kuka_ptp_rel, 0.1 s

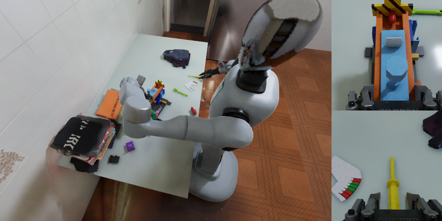R joints 37 -28 -125 83 64 24 -24, 246 -596 21, 81 11 -57, 13 -99 -1, 41. L joints -37 -68 97 -79 -70 18 43, 504 -60 187, -6 -50 -86, -99 12 -1, 60. Camera 134 540 1041, 21 -53 -82, -93 -38 0

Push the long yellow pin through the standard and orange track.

R: PTP_REL {A1 0.56, A2 0.25, A3 -0.51, A4 -0.13, A5 0.05, A6 -0.07, A7 0.18}
R: GRIP(40.2)
L: GRIP(19.4)
